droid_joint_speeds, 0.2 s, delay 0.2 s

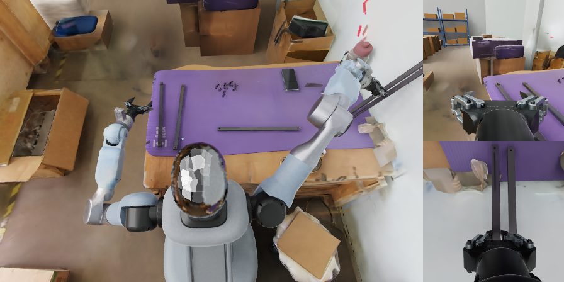R joints -112 -54 16 46 15 2 -51, 511 -865 264, 0 -87 -49, 100 0 -1, 21. L joints 47 -44 -29 -101 -46 35 7, 656 331 119, 92 -26 -30, -27 -96 0, 103. Camera -147 -27 1111, 46 -1 -89, -4 -100 -1

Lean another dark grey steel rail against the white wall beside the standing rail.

[-0.07, 0.03, 0.02, -0.04, 0.01, -0.01, 0.03, 1.00, 0.00, 0.00, 0.00, 0.00, 0.00, 0.00, 0.00, 0.00]
